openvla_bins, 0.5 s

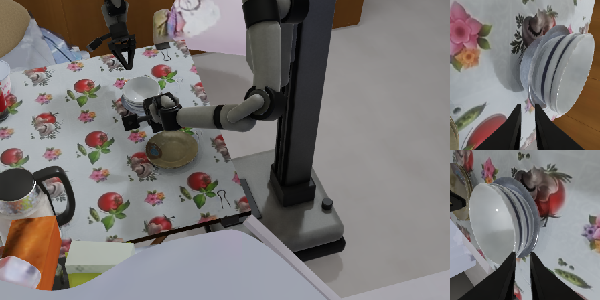R -307 -266 2151, 25 96 13, -42 -1 91, 14. L -220 -114 2052, -33 -8 94, -27 -95 -17, 13. Base. Camera 1511, 0 -67 -74

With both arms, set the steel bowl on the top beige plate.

130 131 146 119 154 128 40 128 128 128 128 128 128 36 128 128 128
